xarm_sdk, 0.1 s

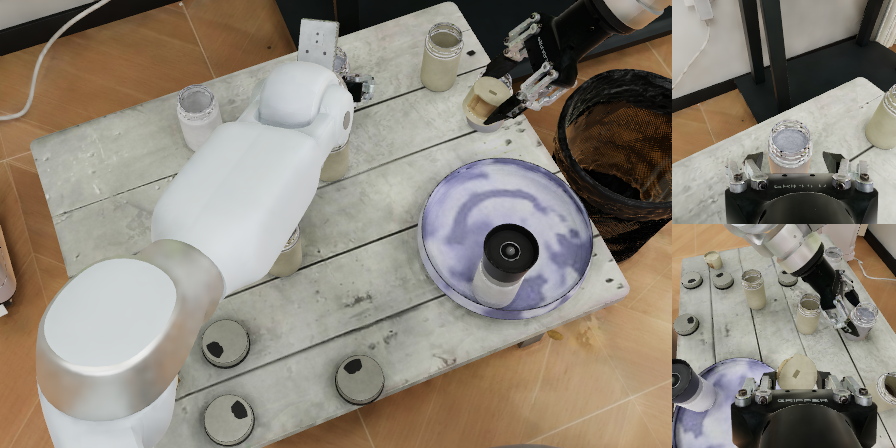R 572 -225 477, 16 57 -81, 97 -26 0, 46. L 754 -110 363, 60 -36 -71, -52 -86 0, 72. Camera 123 156 1265, 42 -18 -89, -39 -92 0
right.set_servo_cartesian([572.1, -224.9, 477.2, 179.8, -36.0, 75.0])
right.set_gripper_position(386)
left.set_servo_cartesian([754.0, -109.6, 362.8, -179.8, -44.6, -31.2])
left.set_gripper_position(606)

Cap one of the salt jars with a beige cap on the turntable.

right.set_servo_cartesian([572.2, -224.9, 477.1, 179.8, -36.1, 74.9])
right.set_gripper_position(7)
left.set_servo_cartesian([759.1, -108.6, 358.9, -179.6, -44.7, -31.1])
left.set_gripper_position(615)
